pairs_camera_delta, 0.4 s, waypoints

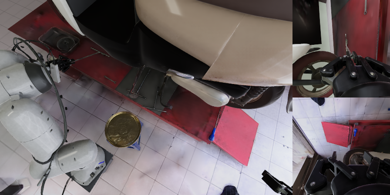R 467 296 489, 25 -3 97, -85 -49 20, 89. L -535 -262 996, 59 -42 69, -28 69 67, 16. Camera 1296, 0 -39 -92

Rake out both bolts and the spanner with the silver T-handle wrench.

L: position x=-30 y=+58 z=-68 rotation rx=-9.2 ry=-5.0 rz=+1.4 grip=-16
